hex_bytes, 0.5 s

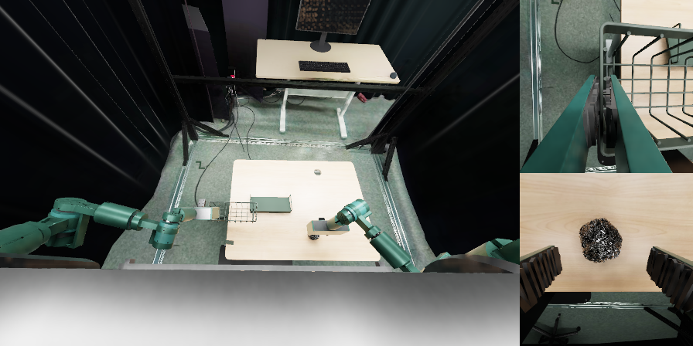R 307 893 161, 1 100 0, 100 -1 0, 79. L -220 803 238, 9 94 33, 100 -9 -2, 6. Base. Camera 987, 2 88 48, 100 -2 0

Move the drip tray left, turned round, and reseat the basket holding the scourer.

8277E28738037F180900C800800800800800800FFF800800800
